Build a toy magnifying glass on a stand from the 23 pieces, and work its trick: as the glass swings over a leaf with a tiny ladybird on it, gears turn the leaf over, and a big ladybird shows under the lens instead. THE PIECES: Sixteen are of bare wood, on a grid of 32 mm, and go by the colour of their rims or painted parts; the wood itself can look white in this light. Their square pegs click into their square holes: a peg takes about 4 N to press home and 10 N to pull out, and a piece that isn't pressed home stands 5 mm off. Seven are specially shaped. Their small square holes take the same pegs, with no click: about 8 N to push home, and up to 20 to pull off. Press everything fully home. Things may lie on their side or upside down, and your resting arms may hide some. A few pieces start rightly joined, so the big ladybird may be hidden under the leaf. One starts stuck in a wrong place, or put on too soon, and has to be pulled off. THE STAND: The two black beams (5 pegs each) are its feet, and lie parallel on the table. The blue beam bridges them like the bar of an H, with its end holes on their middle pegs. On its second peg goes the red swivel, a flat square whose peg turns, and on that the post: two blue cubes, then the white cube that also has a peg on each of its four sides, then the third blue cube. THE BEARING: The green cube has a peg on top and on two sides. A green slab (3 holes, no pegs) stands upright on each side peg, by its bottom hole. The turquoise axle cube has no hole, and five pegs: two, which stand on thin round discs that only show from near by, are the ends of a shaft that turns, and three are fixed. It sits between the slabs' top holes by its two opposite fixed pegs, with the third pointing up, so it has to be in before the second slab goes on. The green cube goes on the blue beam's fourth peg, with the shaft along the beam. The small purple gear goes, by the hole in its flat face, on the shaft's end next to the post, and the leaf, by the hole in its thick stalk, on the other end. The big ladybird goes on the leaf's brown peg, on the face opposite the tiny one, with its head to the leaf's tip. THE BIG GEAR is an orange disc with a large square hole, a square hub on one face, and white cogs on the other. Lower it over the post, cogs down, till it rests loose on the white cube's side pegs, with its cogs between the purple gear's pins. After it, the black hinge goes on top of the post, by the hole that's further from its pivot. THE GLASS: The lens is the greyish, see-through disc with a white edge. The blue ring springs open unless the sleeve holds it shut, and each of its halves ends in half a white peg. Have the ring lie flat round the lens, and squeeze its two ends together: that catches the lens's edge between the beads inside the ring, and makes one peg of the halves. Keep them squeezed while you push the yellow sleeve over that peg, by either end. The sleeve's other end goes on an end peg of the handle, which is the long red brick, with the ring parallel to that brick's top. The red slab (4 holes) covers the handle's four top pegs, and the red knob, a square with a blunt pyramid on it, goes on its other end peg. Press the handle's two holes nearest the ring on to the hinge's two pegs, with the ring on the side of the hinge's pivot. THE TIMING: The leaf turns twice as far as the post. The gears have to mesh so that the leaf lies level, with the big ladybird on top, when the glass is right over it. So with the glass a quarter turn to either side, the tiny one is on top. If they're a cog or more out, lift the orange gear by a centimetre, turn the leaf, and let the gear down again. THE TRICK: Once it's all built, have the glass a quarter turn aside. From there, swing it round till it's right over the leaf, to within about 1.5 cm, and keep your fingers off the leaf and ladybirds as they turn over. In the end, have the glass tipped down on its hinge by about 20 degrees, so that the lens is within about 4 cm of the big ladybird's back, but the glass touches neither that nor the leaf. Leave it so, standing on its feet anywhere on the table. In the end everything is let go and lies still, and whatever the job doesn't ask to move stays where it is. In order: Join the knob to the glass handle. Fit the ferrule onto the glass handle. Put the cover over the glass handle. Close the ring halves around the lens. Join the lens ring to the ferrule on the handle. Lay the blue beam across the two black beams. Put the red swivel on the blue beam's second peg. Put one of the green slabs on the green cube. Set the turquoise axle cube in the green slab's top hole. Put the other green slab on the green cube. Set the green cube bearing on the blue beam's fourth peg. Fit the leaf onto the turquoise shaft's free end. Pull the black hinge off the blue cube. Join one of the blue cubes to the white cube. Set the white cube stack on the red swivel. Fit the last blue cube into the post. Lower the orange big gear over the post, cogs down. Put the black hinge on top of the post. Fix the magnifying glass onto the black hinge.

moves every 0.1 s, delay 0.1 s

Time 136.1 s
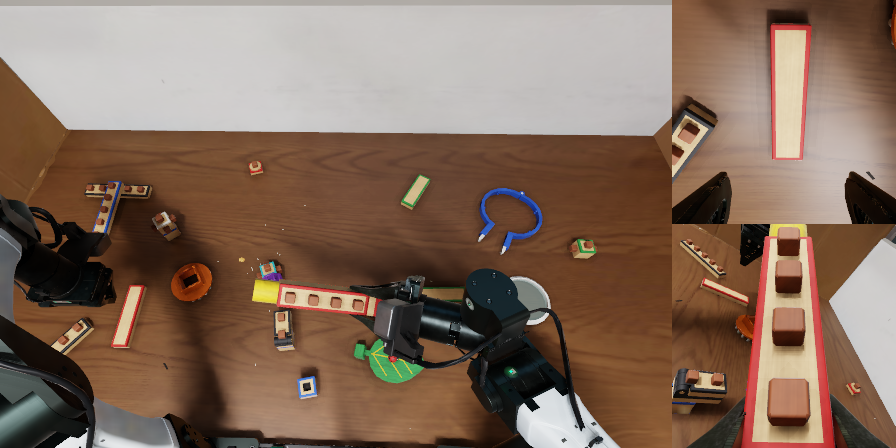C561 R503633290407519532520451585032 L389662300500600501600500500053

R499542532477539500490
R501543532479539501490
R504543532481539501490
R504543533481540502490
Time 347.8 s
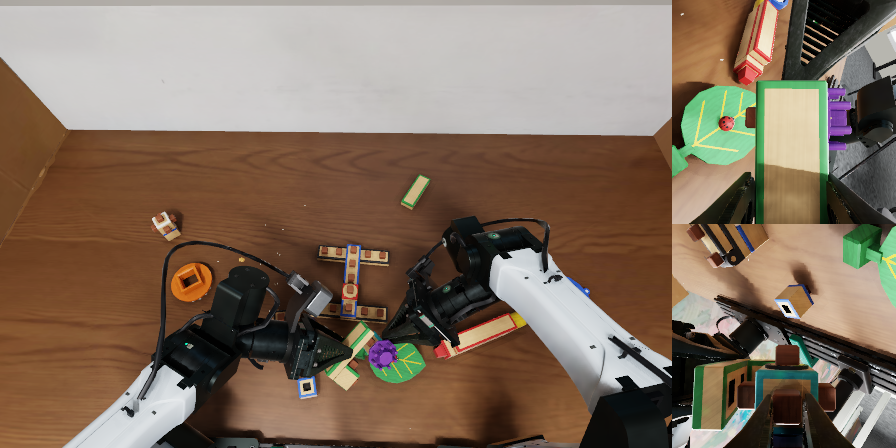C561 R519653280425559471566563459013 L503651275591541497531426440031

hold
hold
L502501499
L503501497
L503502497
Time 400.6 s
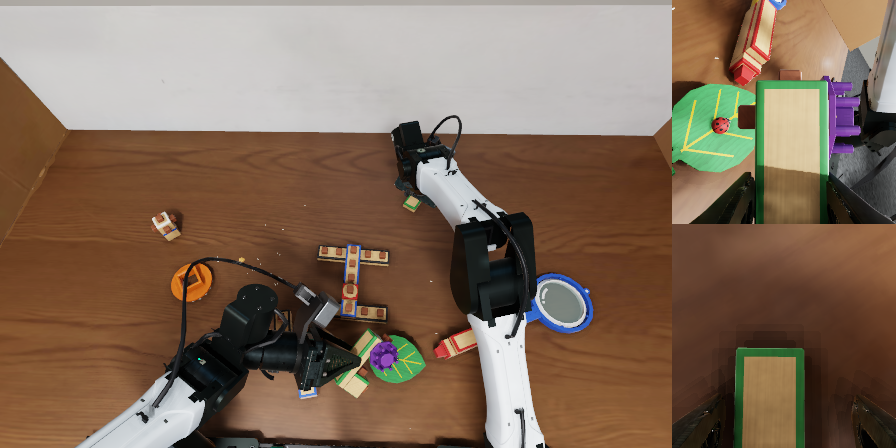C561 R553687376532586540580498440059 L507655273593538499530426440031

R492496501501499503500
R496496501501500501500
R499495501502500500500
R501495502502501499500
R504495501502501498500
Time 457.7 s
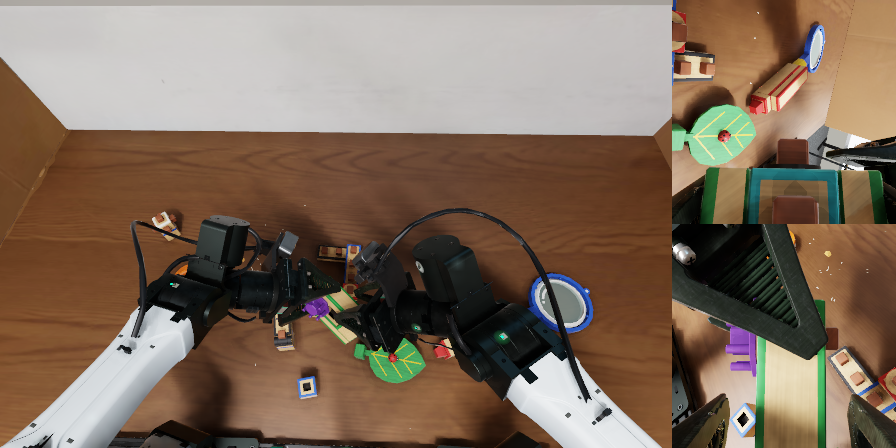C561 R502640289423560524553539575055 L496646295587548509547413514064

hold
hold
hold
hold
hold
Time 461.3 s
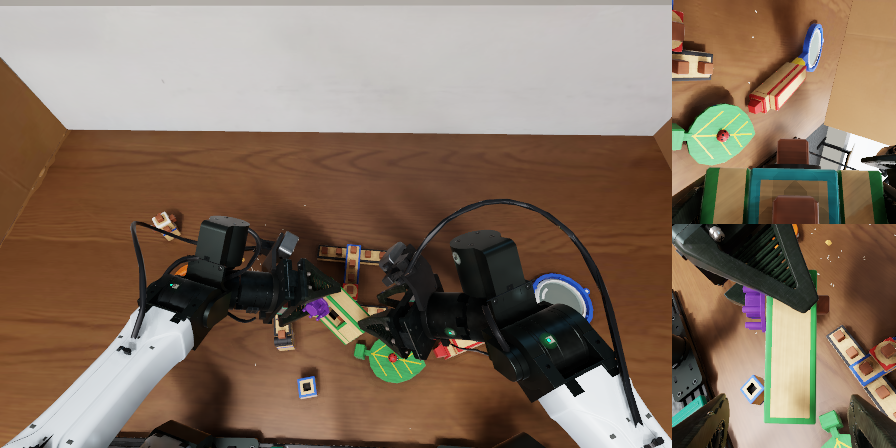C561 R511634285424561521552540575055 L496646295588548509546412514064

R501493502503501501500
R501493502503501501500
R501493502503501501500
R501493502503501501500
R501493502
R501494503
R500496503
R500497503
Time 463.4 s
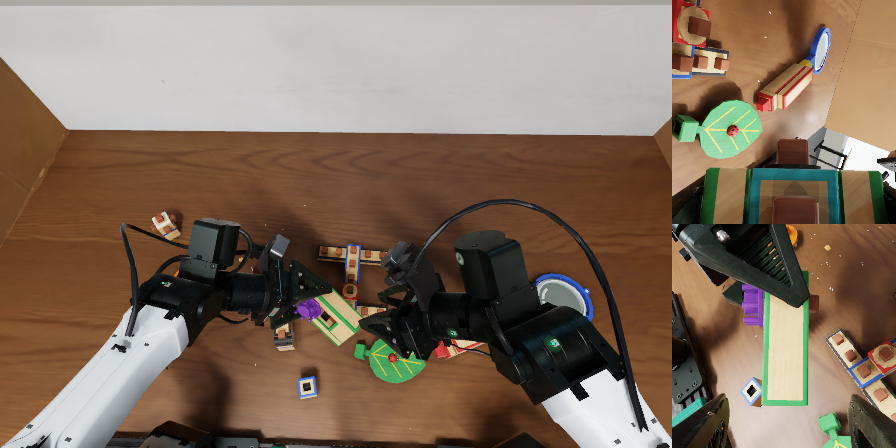C561 R511633286423560522552539576055 L491648294586550509547414521064

R499527497500492487500 L454485508511504499490
R500534496501490483500 L454486509514506498490
R502538496505487480500 L457489511516507499490
R503540496507485477500 L459490511517508499490
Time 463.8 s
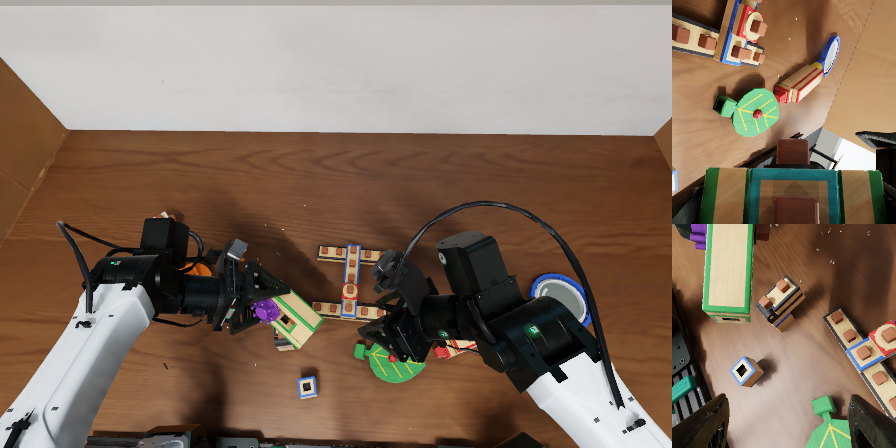C561 R511641284429569515551535579055 L474647293586551510546416529064

R507548493506483475500 L468491511517507500490
R509553492505483473500 L474493511517507500490
R511554491505483472500 L485493509513506501490
R512555490504483472500 L492495509510504501490
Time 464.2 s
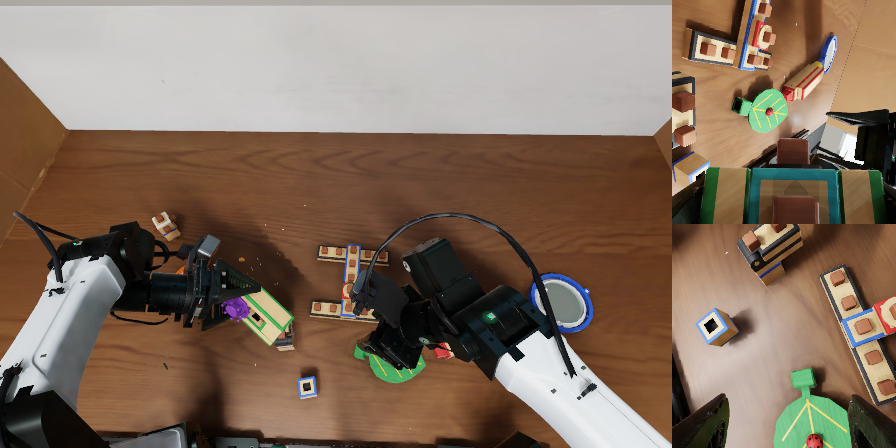C561 R511653282445583508543520588055 L464645295587549510546414521064

R514554490504484472500 L496496507507503501490
R515553490504485473500 L496496506504502500490
R514549492503488478500 L496496506503501500490
R512545494503491482500 L496496507
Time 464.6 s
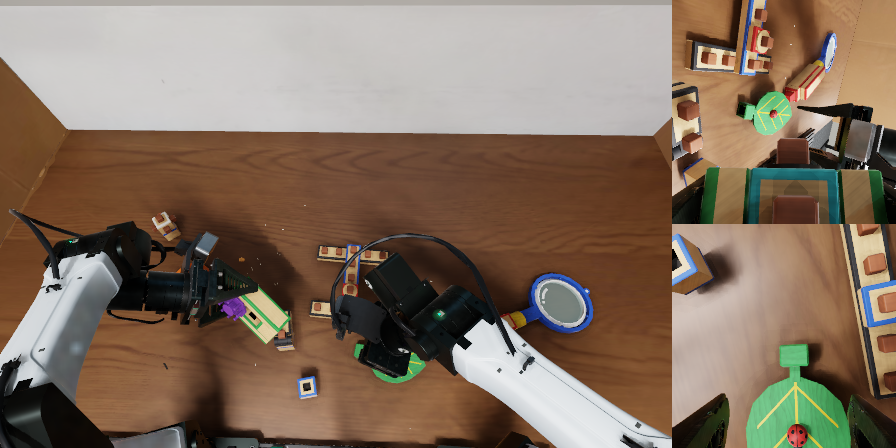C561 R511666280465594504530507595055 L464645295587549511547413514064

R508533497503495488500 L498498505
R504522499503497493500 L500501503500501499490
R504515498501499495500 L499501503
R507515495499499495500 L500500502
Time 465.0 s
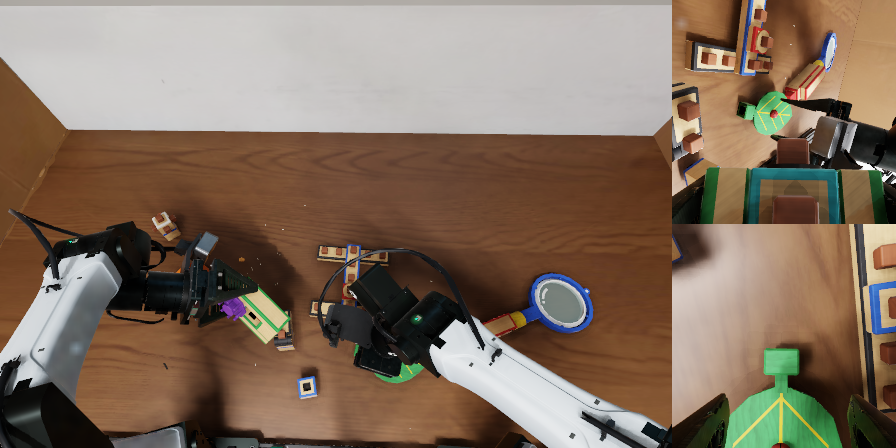C561 R511672281472596508526500597055 L464645295587549511547413514064

R508515493498499495500 L499500503
R508514493498499495500 L499500503
R508515492497499495500 L499500503
R508515492497499495500 L499500503
R508515492497499495500 L499501503
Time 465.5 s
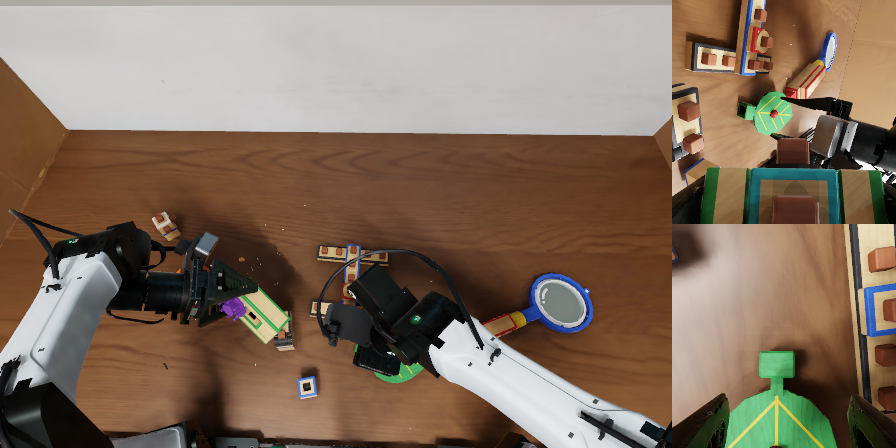C561 R511673281472596508526499597055 L464645295587549511547413513064

R508514492497499496500 L499499503
R508514492497499496500 L500498502
R506511494498499496500 L500497502
R505509495499500497500 L500497502
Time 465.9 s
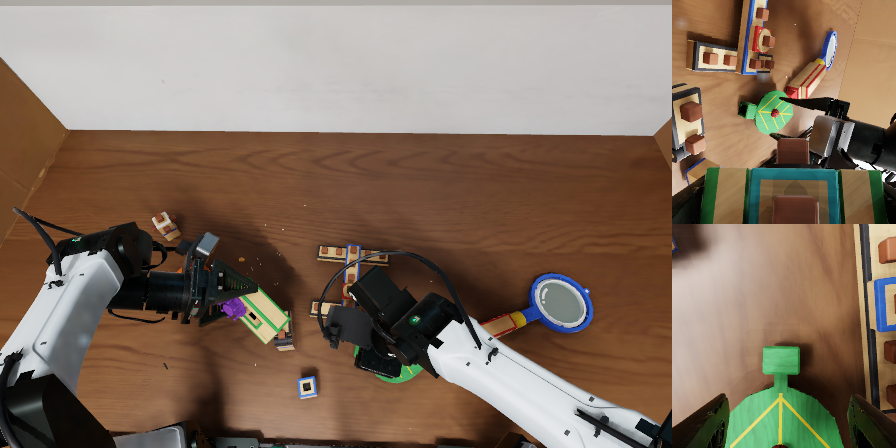C561 R511674281473596507525500597055 L464646295587548510547413514064

R505509495499500497500 L500497502
R504508495498500497500 L500497502
R504508495498500497500 L500497502
R504508495498500497500 L500497502
R504507495 L499497502
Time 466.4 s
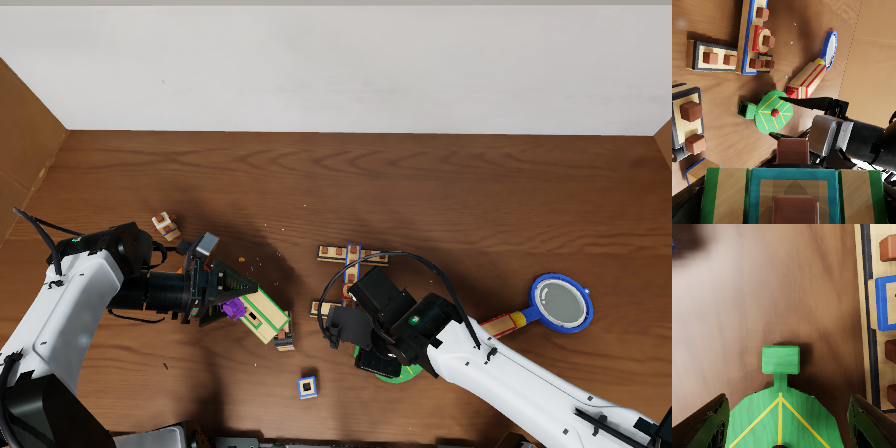C561 R511674281474596507525500597055 L464646295587548510547413514064

R504507495 L499498502
R504507495 L500499502
R504507495 L500499502
R504507496 L500499502
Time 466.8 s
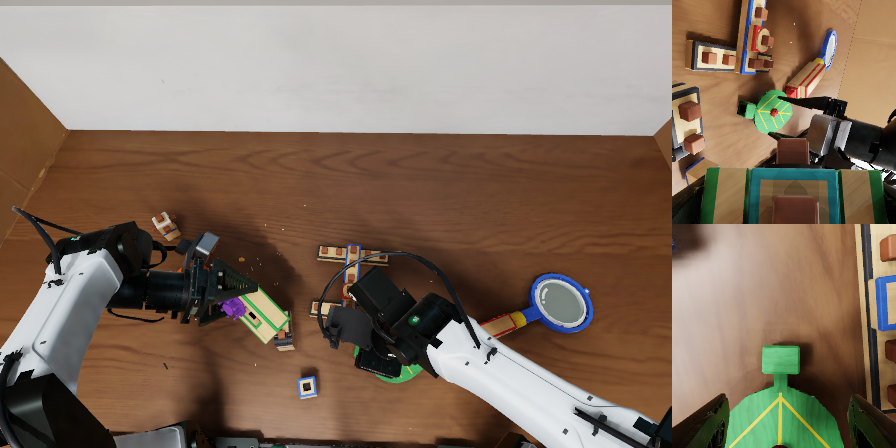C561 R511674281474596507525500597055 L464646295587548510547413514064

R504507495 L500499502
R504506496 L500499502
R504506496 L500499502
R504506496 L500499502
R504506496
R504506496
R504506496
R503505496
R502503497
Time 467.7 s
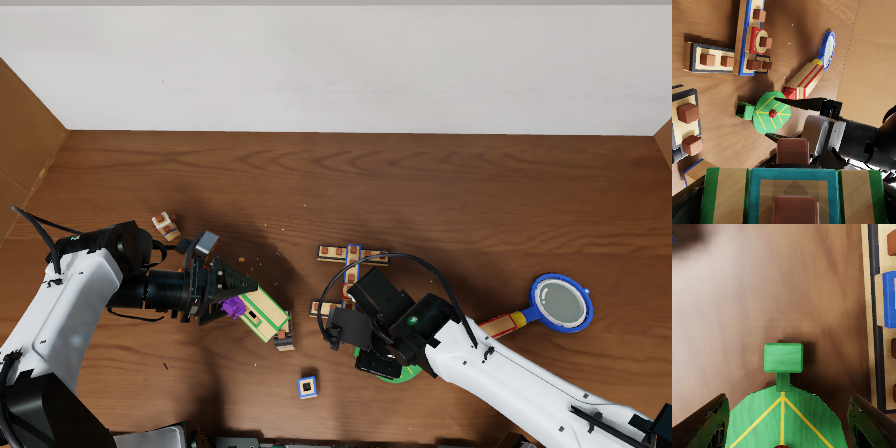C561 R512675280475597506525500597055 L464645295587548510546412514064

R501501499
R501501499
R501501499
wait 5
R499506500
R496511500
R494515501501500501496
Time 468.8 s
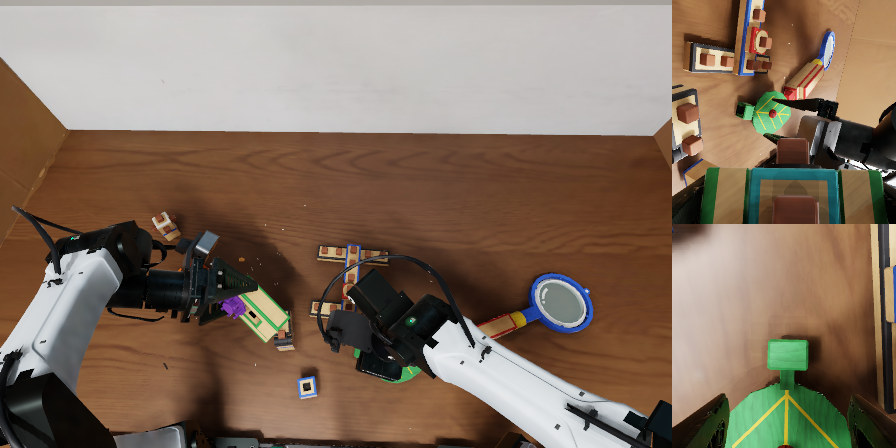C561 R512677279476597505525501597055 L464645296587548510546412514064

R494514502
R496510502
R497508502
R496507502
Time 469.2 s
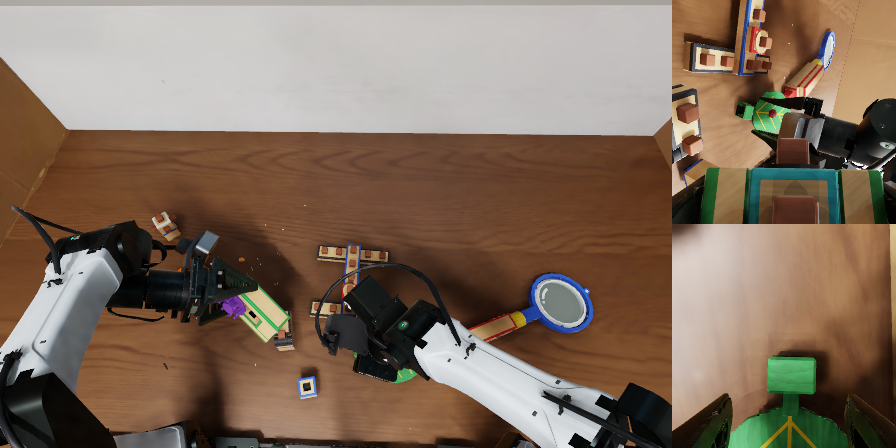C561 R511682279476597505524501597052 L464645296587548510546412514064

R496507502
R497505502
R497505502
R496506503
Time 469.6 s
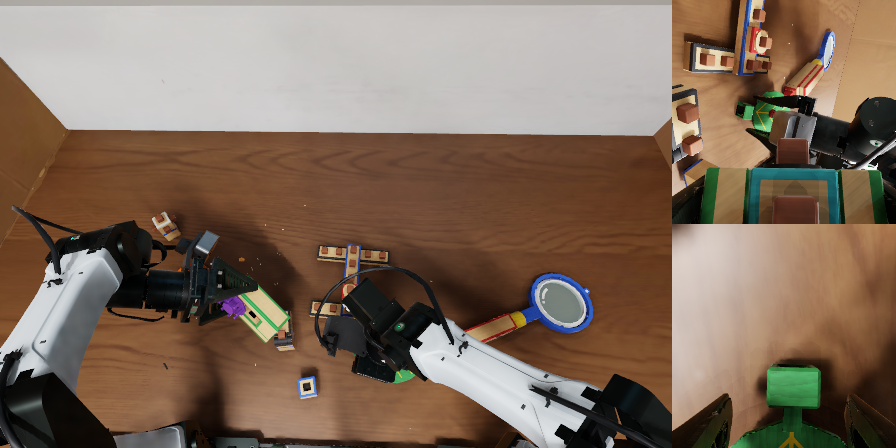C561 R511684279476597505524501597052 L464645296587548510546412514064

R496506503
R497504502
R497500502
R497499502
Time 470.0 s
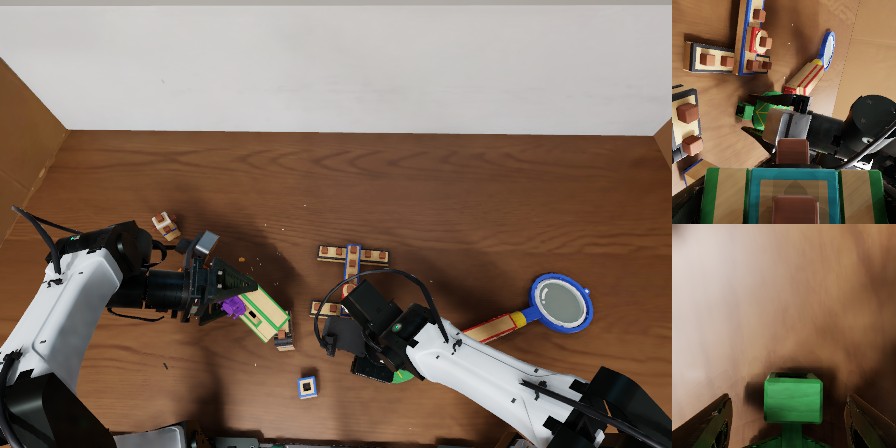C561 R510686279477597505524501597052 L464645296587548510546412514064

R497499503
R497499503
R497499503
R497499503
R497499503
R498499502
hold
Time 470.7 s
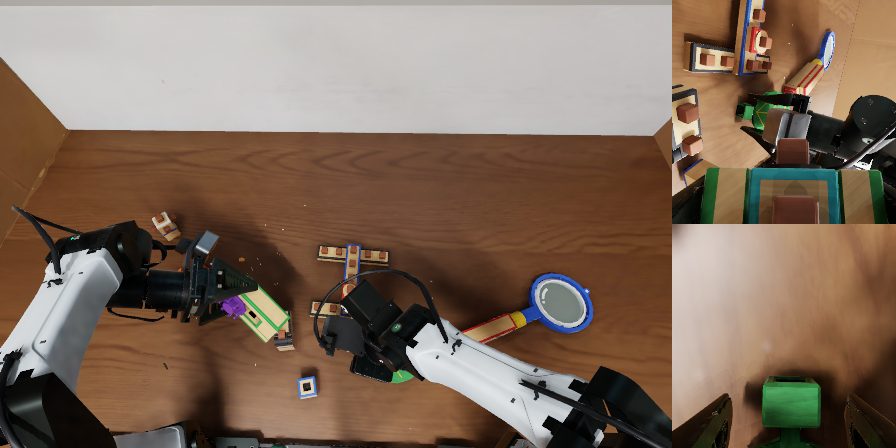C561 R510686280476597506524500597052 L464645296587548510546412514064

hold
hold
R499499501500500500460
R499499500500500500460
R499499501500500500469
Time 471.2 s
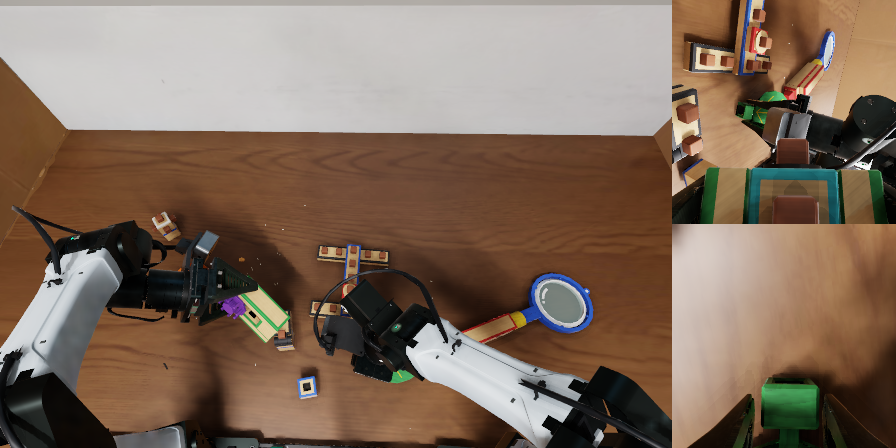C561 R510686280476597506525500597027 L464645296587548510546412514064

R499499500500500500477
R499499500500500500477
R499499500500500500477
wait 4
R497486503501500502490
R494472505503500503490
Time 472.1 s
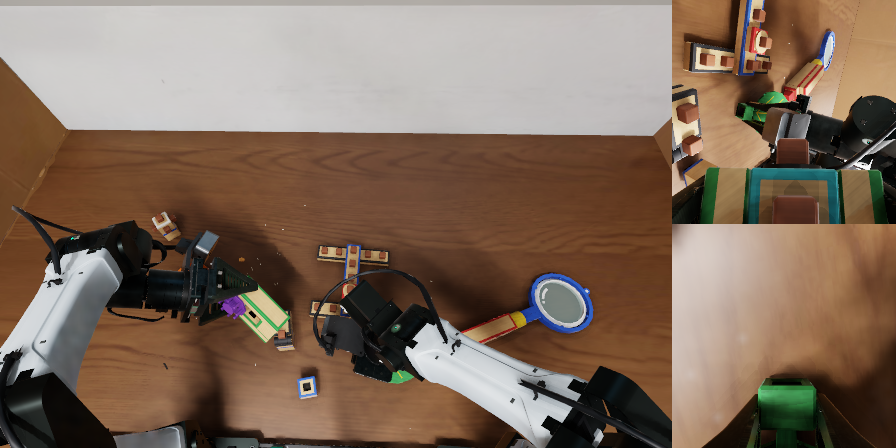C561 R510686280476597506525500597024 L464645296587548510546412514064

R498462509503498506490 L506501500501503500490
R501455514505497510490 L513503500502506500490
R515461511504491515490 L525506499504512499490
R527470507502485519490 L535507497504516497490
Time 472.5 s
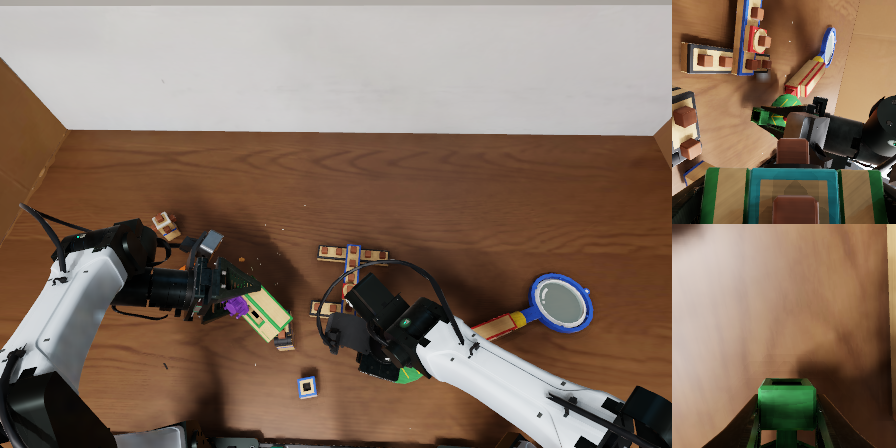C561 R513679280475597504525502597024 L466646296587548507547412510064

R531474502505480522490 L545509493504520495490
R529478495508476524490 L551510491504523494490
R523477493514476525490 L554511488504524493490
R519475494519477526490 L555511487505525493490
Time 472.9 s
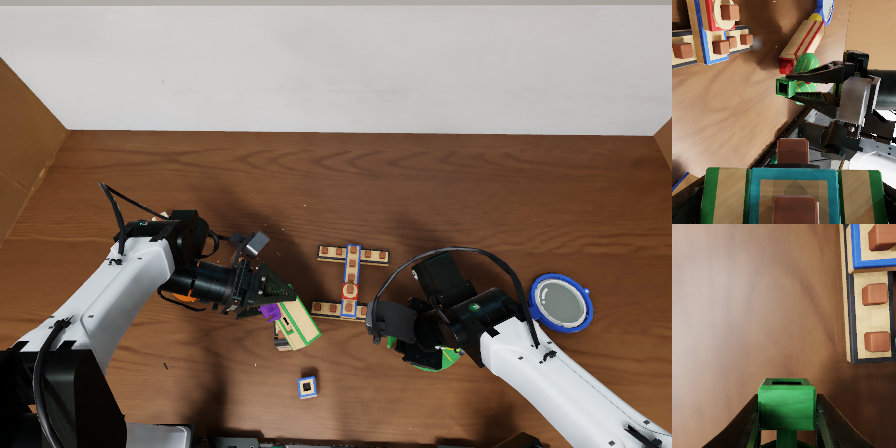C561 R525672283457590505516502599024 L481650293588545487545411495064

R516474494522479524490 L555510484506524492490
R514474495525481523490 L555510482506524491490
R510476496526484519490 L551510480504523491490
R507478496525486517490 L549510480504522491490
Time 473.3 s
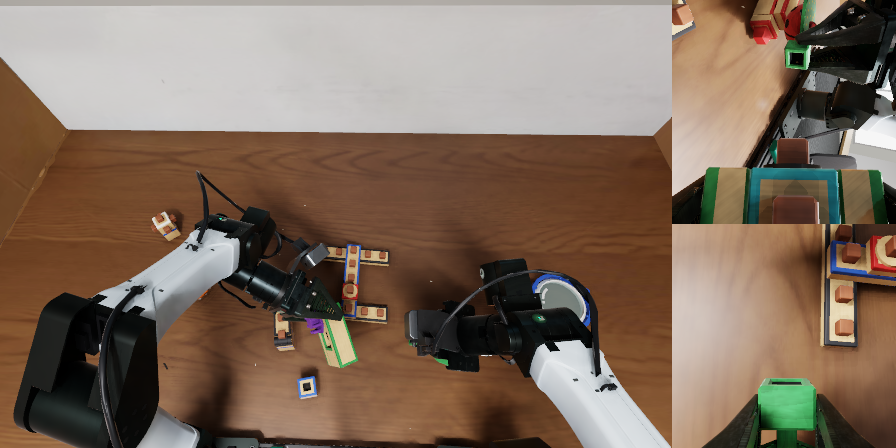C561 R534666282439578515505485599024 L500655287584540463535409480064

R497481495521488513490 L541508482505519492490
R490484495516490510490 L535506483504516492490
R483486495511493508490 L525504488504512493490
R480489496507495506490 L519503491503509494490
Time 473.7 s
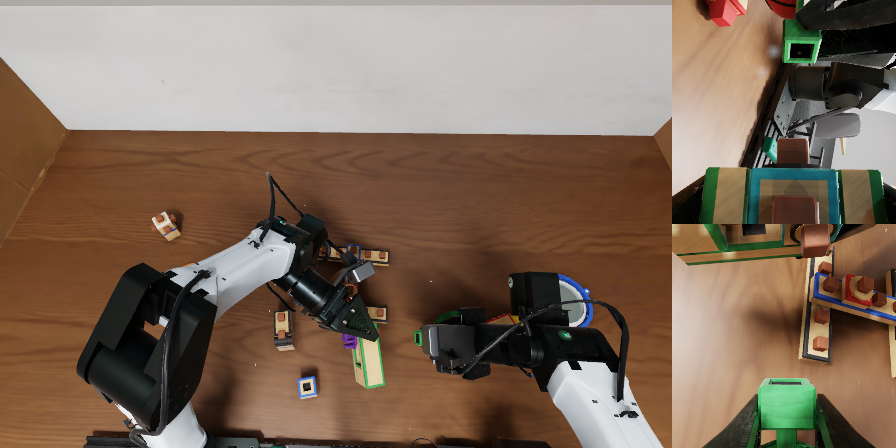C561 R535662282430568523499467595024 L514659281576536447525407473064

R479492494503497505490 L511501495503506495490
R481493493500500504490 L506499497502503496490
R488496494498501504490 L503499499502502497490
R495498496498502503490 L502499498501501497490
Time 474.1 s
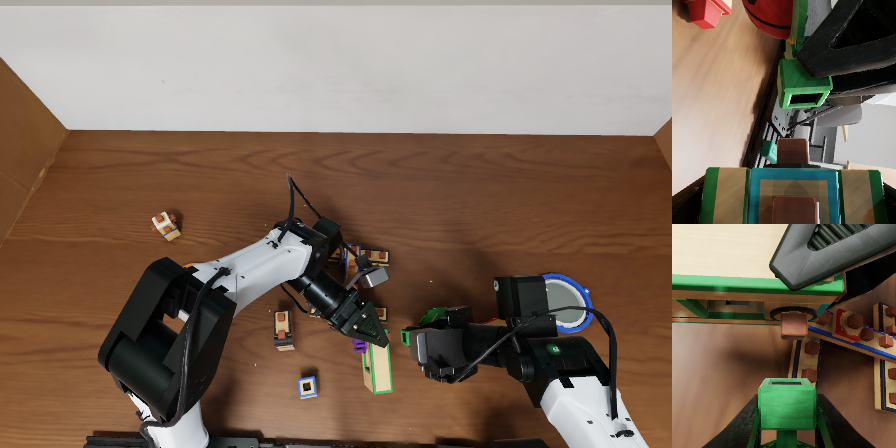C561 R529660281428565523495461592024 L517660279574535443521407470064

R499502498497502502490 L501499499
R499503498 L500499499500500498490
R499503498
R499502497
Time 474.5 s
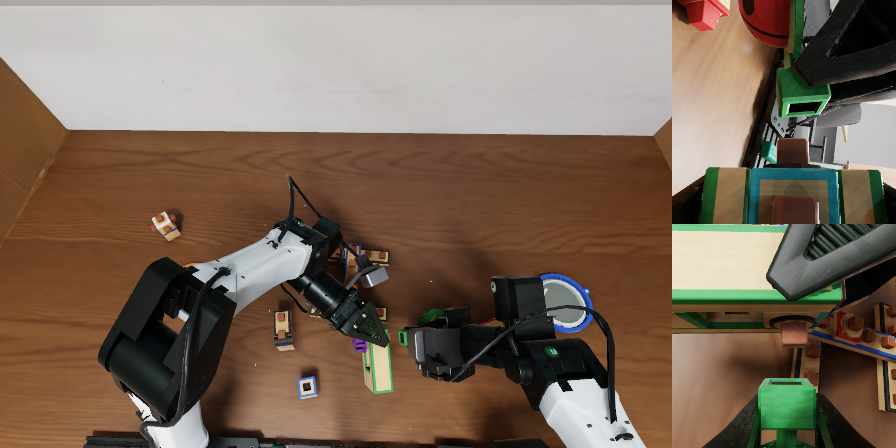C561 R528660281427564523498464593024 L517659279575535443520407470064

R499501497
R499501497
R499501497
R499501497
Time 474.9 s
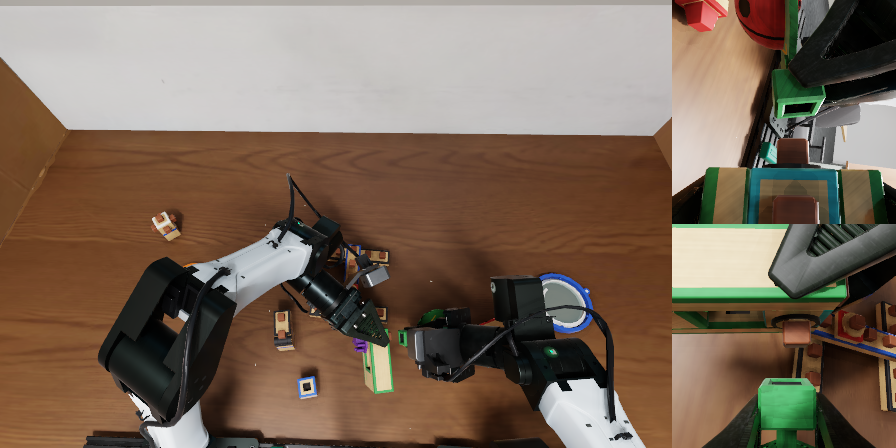C561 R528660281427565523498464593024 L517659279575534443520407470064

R499501498
R499500498 L499501499
R499500498 L499501499
R499499499 L499501498
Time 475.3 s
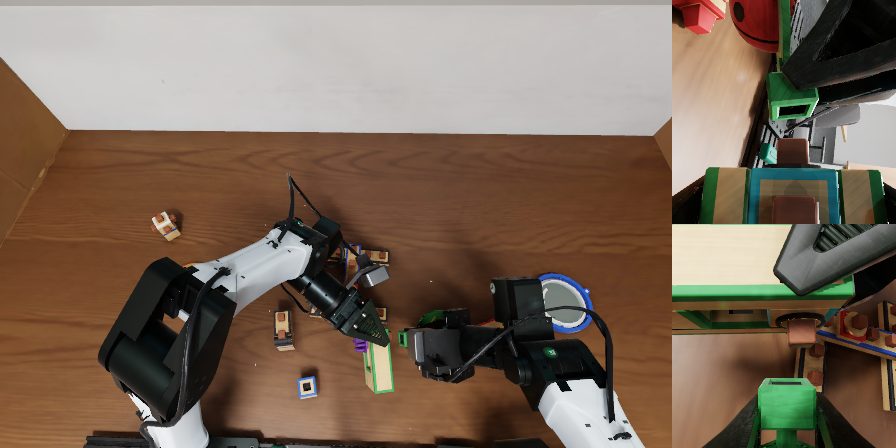C561 R528660281427565523498464593024 L517659279575534443519407469064

R499499499 L499501498
R499499499 L499501498
R499499499 L499502499
R499499499 L498502496499501501490
R499499499 L498503493499503501490
R499499499 L498503494
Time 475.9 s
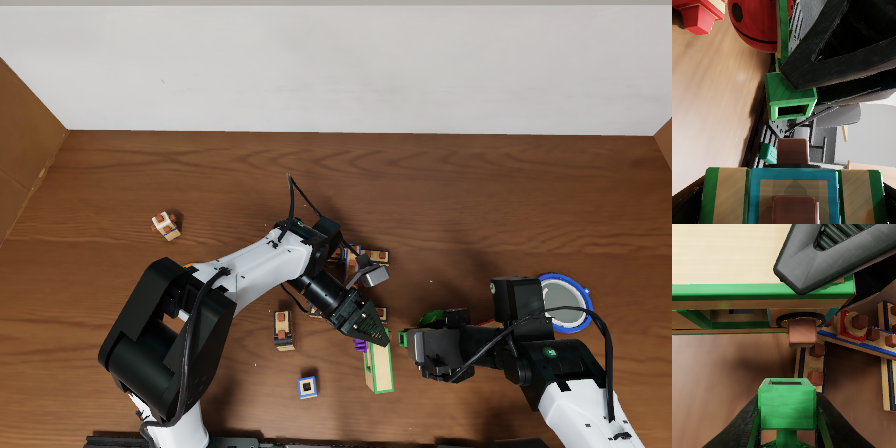C561 R528660281427565523498464593024 L517659279575534443518407469064

R499498499 L499503495
R499498499 L500502500500500501490
R499498499 L501500503500499501490
R499498499
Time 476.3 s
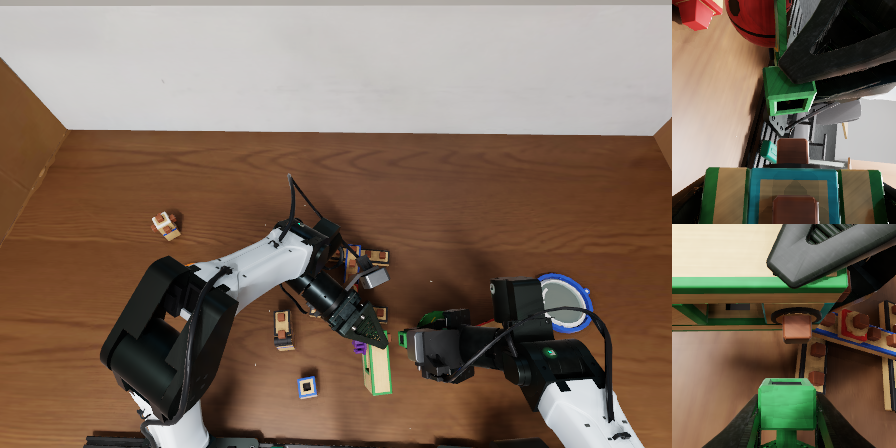C561 R528661281427565523498465593024 L517659279575533442517407468064

R499498499
R499498499
R499498500
hold
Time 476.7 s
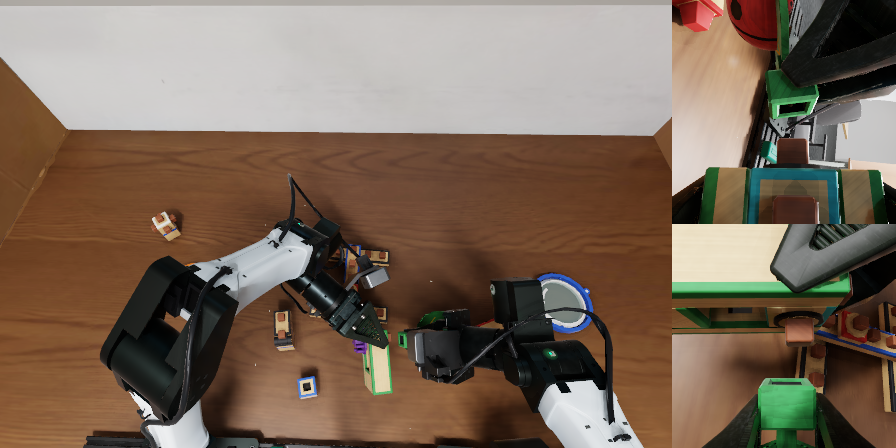C561 R528660281427564523498464593024 L517659279575534443518407468064

hold
hold
L500500498500500501490
L501499495500501501490
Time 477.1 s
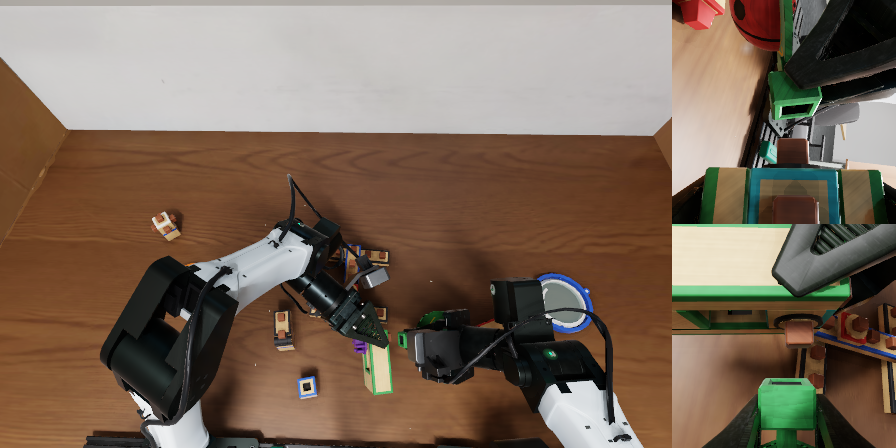C561 R528660281427564523498464593024 L517659279575534443519407470064

L500499495
L500499495
L499499499
L498500501501500500490
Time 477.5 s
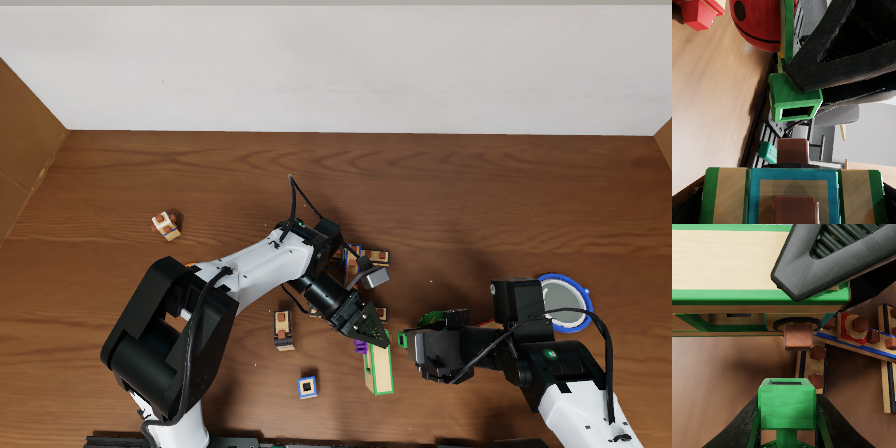C561 R528660281427564523498464593024 L517659279575534443519407470064

L499500502
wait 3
R494499499496497506490
R488499497491494512490
R489494504495493512490
R493487513501495509490
R498483517508496505490
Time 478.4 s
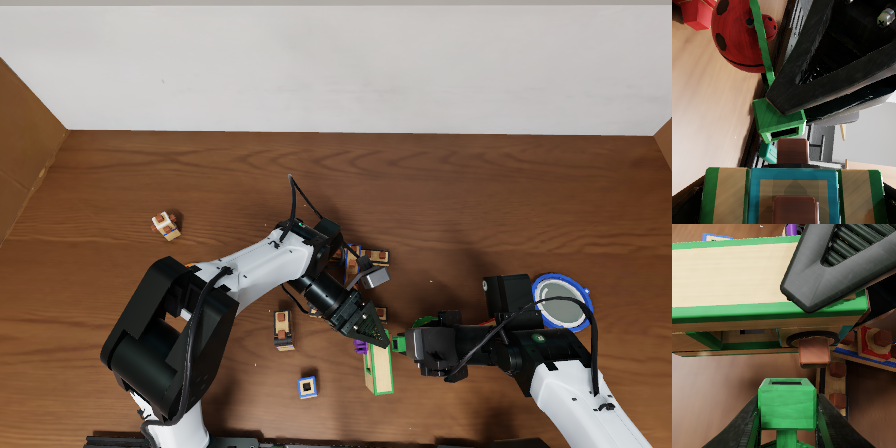C561 R525662279420559513497474596024 L517659279575534443519407470064

R501484515510497503490
R502492508508498501490
R501496504506499500490
R500498500504499500490
